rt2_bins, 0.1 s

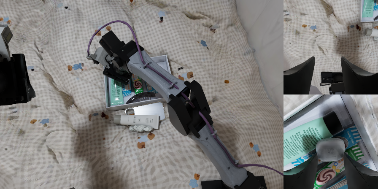R 454 76 18, 24 26 -94, 88 -46 10, 45. L 278 305 341, 49 0 -87, -1 -100 -1, 47. Camera 67 27 810, 36 -2 -93, -9 -100 -2

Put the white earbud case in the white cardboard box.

0 128 128 129 127 128 128 249 128 128 128 128 128 128 119
